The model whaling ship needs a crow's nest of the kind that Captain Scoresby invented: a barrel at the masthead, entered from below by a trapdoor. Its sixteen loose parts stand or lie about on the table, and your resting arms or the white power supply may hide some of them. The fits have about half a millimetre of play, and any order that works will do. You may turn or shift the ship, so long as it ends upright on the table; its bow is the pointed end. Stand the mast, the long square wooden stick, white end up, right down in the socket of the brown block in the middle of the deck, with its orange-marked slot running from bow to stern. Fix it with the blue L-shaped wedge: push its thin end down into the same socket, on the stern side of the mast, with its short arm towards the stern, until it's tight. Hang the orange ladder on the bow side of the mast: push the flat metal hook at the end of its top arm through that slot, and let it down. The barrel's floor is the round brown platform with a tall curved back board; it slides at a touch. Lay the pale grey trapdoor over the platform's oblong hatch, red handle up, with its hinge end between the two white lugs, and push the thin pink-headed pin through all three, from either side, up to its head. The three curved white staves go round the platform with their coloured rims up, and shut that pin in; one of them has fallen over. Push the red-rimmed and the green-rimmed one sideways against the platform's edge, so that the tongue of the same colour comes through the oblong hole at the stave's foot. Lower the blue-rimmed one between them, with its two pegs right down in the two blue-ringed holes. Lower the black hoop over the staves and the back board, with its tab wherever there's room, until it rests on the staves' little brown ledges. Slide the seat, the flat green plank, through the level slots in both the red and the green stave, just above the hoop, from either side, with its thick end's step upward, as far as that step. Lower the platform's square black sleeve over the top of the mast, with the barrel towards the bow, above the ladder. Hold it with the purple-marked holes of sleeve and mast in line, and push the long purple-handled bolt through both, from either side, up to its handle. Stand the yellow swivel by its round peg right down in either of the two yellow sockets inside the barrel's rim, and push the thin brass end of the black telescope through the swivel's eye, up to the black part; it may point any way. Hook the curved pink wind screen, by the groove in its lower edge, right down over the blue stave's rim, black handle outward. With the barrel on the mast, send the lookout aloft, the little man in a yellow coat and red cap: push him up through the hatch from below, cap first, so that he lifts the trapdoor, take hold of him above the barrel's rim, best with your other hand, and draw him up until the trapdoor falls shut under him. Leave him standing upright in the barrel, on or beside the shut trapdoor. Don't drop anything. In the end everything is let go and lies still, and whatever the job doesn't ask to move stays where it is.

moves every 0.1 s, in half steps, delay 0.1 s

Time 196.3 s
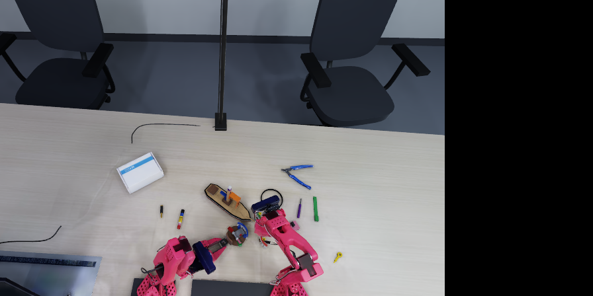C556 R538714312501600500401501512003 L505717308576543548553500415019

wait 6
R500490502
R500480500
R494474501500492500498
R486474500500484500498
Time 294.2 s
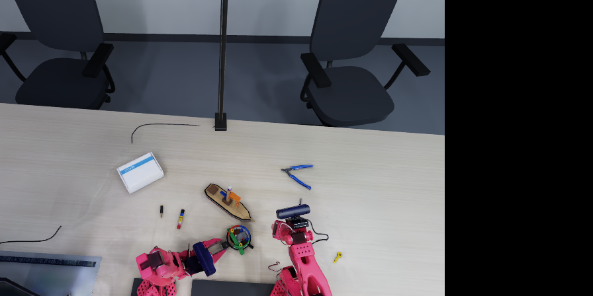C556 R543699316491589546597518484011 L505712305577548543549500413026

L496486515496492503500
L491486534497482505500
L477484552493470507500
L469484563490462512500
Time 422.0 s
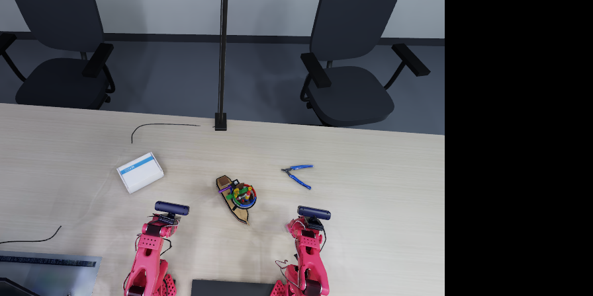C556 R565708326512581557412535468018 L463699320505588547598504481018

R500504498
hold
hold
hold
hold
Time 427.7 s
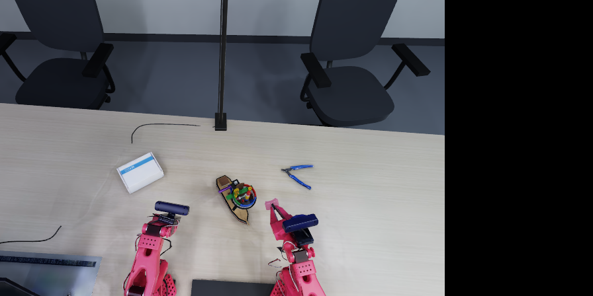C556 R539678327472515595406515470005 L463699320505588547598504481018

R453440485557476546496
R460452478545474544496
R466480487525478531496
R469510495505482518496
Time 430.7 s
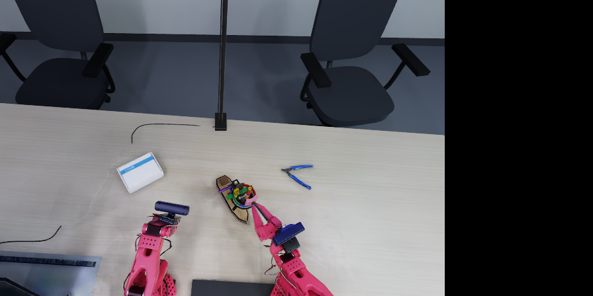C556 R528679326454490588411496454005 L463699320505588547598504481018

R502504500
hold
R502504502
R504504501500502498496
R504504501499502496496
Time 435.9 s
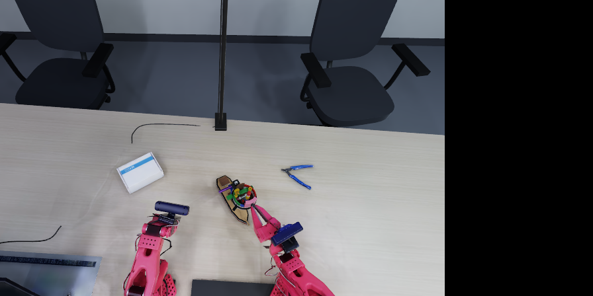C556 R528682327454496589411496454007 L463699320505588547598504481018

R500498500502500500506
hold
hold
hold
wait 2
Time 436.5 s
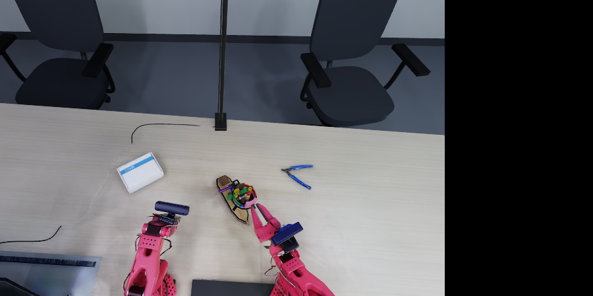C556 R528683326454496589411496454014 L463699320505588547598504481018

R498496498
R497494496500498500500
R497496494496498499500
R497494492496496499500
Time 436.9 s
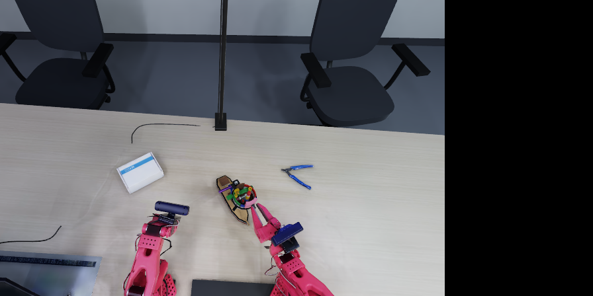C556 R528682326454497589411496454014 L463699320505588547598504481018

R499496492495498497500
R501500492491498495500
R502502490491498495500
R502498488493498497500
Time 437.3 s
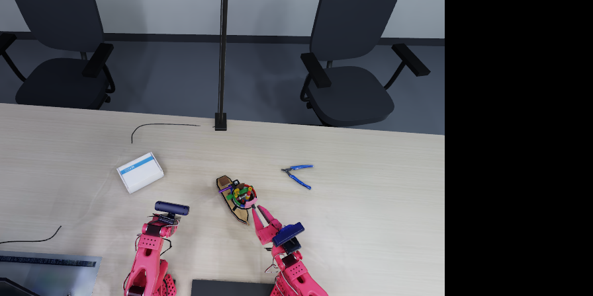C556 R529683324454503589411497454014 L463699320505588547598504481018

R509508493487502492500
R516518500476508485500
R528534500454514477500
R538546500437518473500
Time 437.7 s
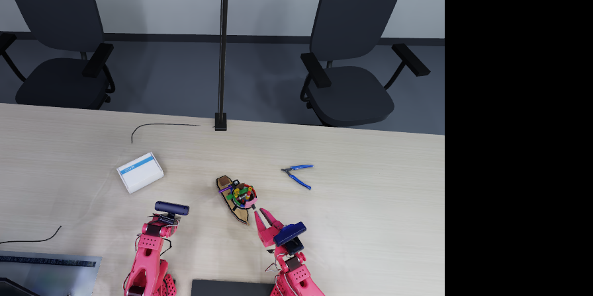C556 R533688323462532587408497461014 L463699320505588547598504481018

R545548489429520472500
R547546479425522473500
R543532473432520480500
R538522470439518483500
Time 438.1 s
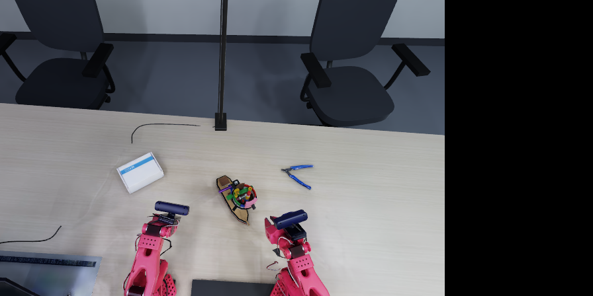C556 R543698319485578561403498477014 L463699320505588547598504481018

R527512478456512488500
R516506485473508494500
R509502491485504496500
R501500496
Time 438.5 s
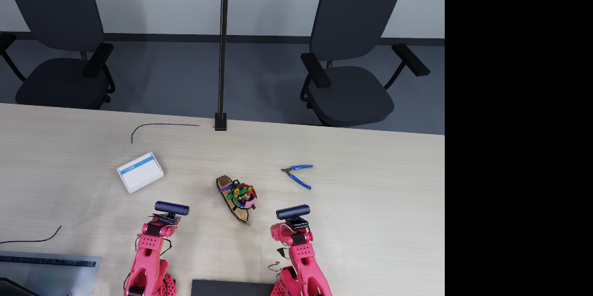C556 R546699316491588547401499483014 L463699320505588547598504481018

R500498498
hold
hold
hold
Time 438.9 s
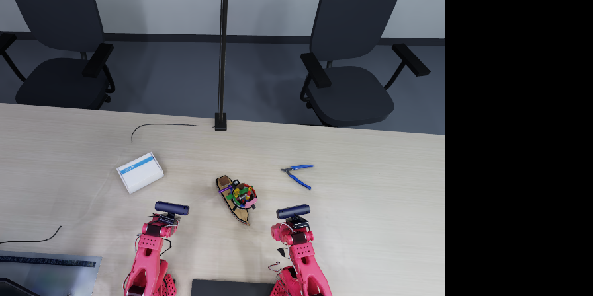C556 R546699316491588546401499483014 L463699320505588547598504481018

hold
hold
hold
hold
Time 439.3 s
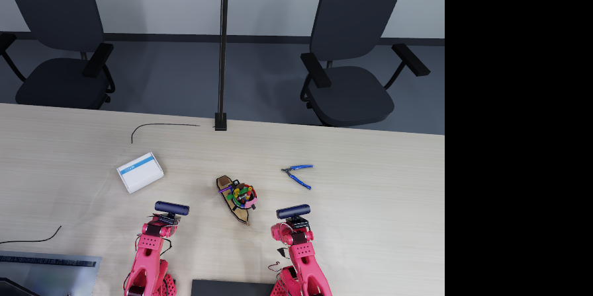C556 R546699316491588546401499483014 L463699320505588547598504481018

hold
hold
hold
hold
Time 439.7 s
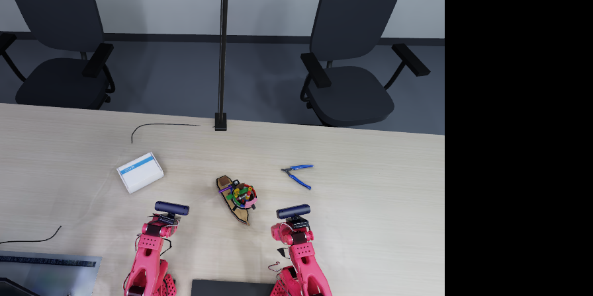C556 R546699316491588546401499483014 L463699320505588547598504481018

done
